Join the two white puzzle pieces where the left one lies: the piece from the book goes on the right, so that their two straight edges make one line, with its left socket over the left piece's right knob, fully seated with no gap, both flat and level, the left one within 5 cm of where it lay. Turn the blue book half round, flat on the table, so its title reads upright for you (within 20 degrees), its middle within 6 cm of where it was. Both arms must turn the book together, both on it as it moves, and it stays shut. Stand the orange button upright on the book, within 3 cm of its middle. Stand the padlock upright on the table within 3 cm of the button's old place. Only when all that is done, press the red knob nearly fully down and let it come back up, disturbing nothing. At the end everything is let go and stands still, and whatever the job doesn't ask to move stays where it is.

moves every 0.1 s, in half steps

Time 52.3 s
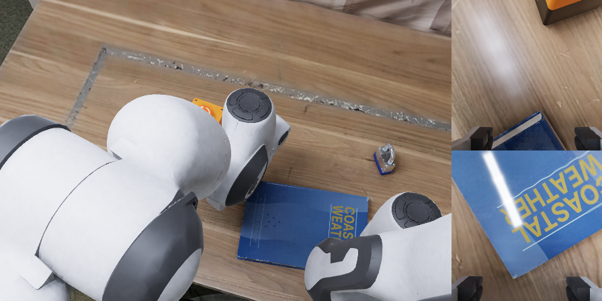C564 R565753307499600499567501574069e557605253 L511752352502600501567498574067e470616286

R497538488502524499500 L504556520497522505500
R495544497502514499500 L501554510499514504500
R497544503500508500500 L500542508501508504500
R499540504 L500530508502506501500
R500530506 L498518509502506501500
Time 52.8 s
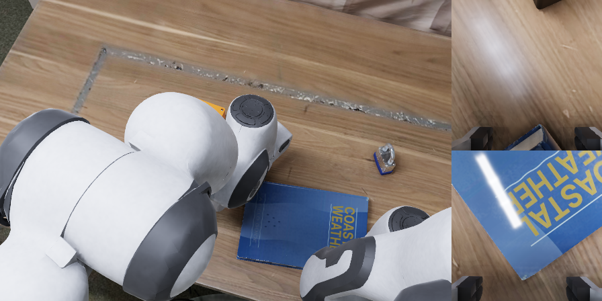C564 R565757304500600500572500569069e557607256 L511759352501600499571500570067e472620290

R499524511 L498512509502506501500
R498518513 L498508509
R496516516 L499506511
R496516516 L498506509
R496516516 L498506509
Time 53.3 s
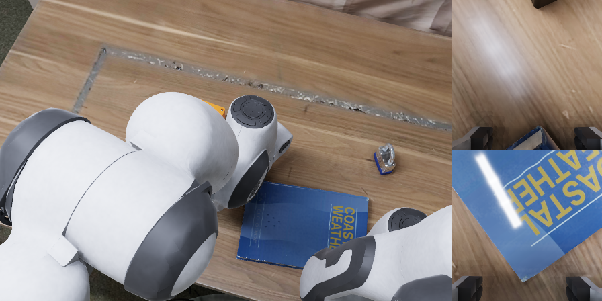C564 R565758304500600500572500569069e557608257 L511760353501600499572500569067e473621291

R498516513 L498506507
R498512509 L499506504
R500508506 L501504504
R501504502
hold
